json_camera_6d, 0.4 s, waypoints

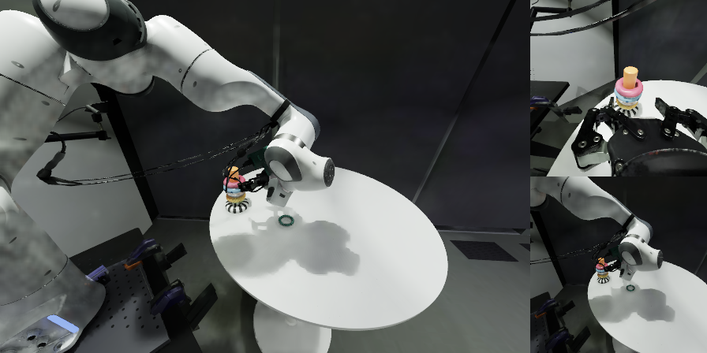R -65 18 689, -64 7 76, 70 -36 62, 88. Camera 513, -2 -87 -49
{"arm": {"position": [-0.065, 0.018, 0.689], "rotation": [-0.319, -0.930, -0.182, 0.696, -0.360, 0.621], "gripper": 0.088}}

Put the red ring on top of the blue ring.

{"done": true}
